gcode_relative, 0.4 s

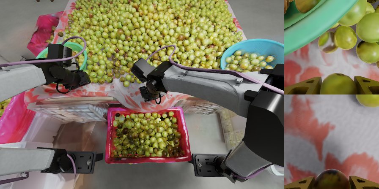R 292 -31 417, 21 6 -98, 36 -93 2, 31. L 350 302 441, 39 4 -92, 36 -92 11, 29. Camera 55 -1 940, 42 2 -91, 2 -100 -2

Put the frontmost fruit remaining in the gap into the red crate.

T1 G91 G1 X0.9 Y0.3 Z1.0 A0.2 B0.2 C-0.1 S27.4
T2 G91 G1 X0.1 Y0.4 Z0.7 A-0.3 B-0.3 C0.2 S25.8
